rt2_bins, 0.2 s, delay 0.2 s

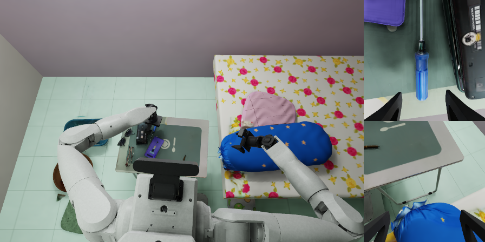R 450 -346 181, 25 66 -70, 94 -35 0, 80. L 573 161 42, 1 -1 -100, 22 98 0, 48. Camera 34 -45 1362, 40 2 -92, 7 -100 1

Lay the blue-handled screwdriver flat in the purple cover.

0 128 128 128 128 128 128 28 128 128 122 128 128 128 118
